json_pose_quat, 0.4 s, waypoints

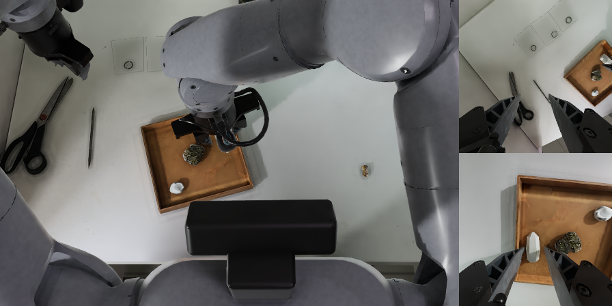R 342 75 20, 0 0 -100, -35 94 -1, 33. L 410 311 138, 0 0 -100, -55 -84 0, 48. Camera -32 -4 856, 38 7 -92, 1 -100 -7
{"right": {"position": [0.342, 0.075, 0.020], "rotation": [0.001, -0.177, 0.984, -0.002], "gripper": 0.033}, "left": {"position": [0.410, 0.311, 0.138], "rotation": [0.000, -0.959, 0.284, 0.000], "gripper": 0.048}}

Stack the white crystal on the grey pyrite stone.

{"right": {"position": [0.342, 0.074, 0.017], "rotation": [0.001, -0.174, 0.985, -0.001], "gripper": 0.016}, "left": {"gripper": 0.049}}
